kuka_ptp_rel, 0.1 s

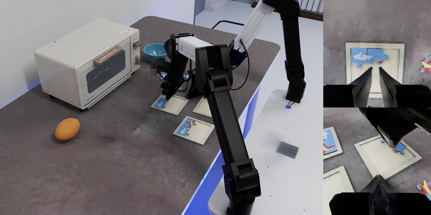R joints 20 105 40 23 -34 -29, 343 -77 14, 36 73 -57, 89 -45 0, 0. L joints -42 142 126 -66 -9 -47, 399 -20 31, 22 2 -98, 9 -100 0, 13. Camera -95 876 758, 40 -69 -61, -86 -51 0

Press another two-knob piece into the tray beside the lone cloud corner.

L: PTP_REL {A1 0.01, A2 0.07, A3 0.13, A4 -0.11, A5 0.02, A6 0.01}
L: GRIP(12.3)
